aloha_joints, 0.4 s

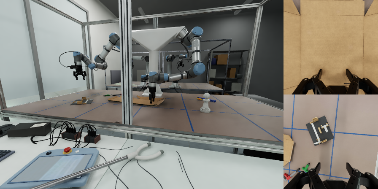R joints 91 -96 100 -96 136 -7, 444 -808 225, -4 3 -100, 9 -100 -3, 88. L joints -29 -136 -76 -101 -110 29, 449 67 2, 0 0 -100, -99 15 0, 88. Camera 1688 256 341, -95 -23 -20, -24 97 0
[-0.510, -2.377, -1.328, -1.756, -1.917, 0.509, 1.00, 1.582, -1.671, 1.737, -1.678, 2.380, -0.120, 1.00]

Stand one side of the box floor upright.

[-0.510, -2.377, -1.328, -1.757, -1.917, 0.509, 1.00, 1.549, -1.621, 1.707, -1.682, 2.374, -0.007, 1.00]
